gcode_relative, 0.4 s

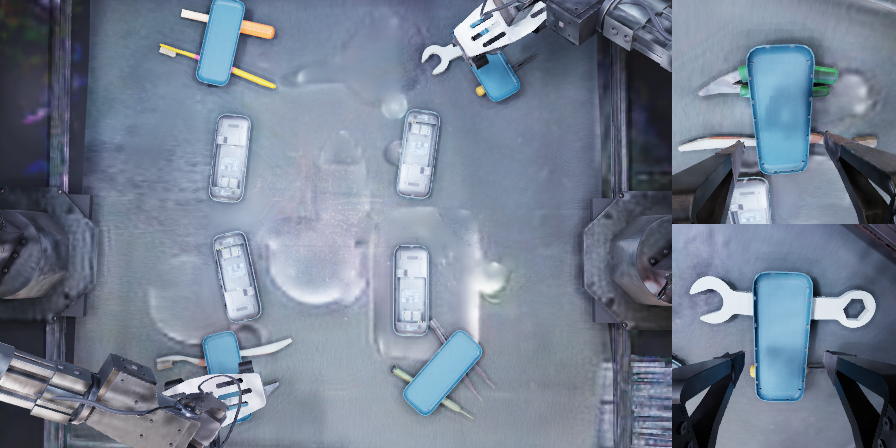R 313 -226 54, 1 0 -100, 51 -86 0, 63. L -179 163 52, 0 0 -100, -26 97 0, 63. Camera -5 -17 858, 7 2 -100, 1 -100 -2

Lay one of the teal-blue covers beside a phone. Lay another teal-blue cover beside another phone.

T1 G91 G1 X-0.5 Y0.6 Z0.0 A-0.2 B0.0 C-0.3 S63.0
T2 G91 G1 X0.6 Y-0.9 Z-0.1 A0.0 B0.0 C0.0 S63.0
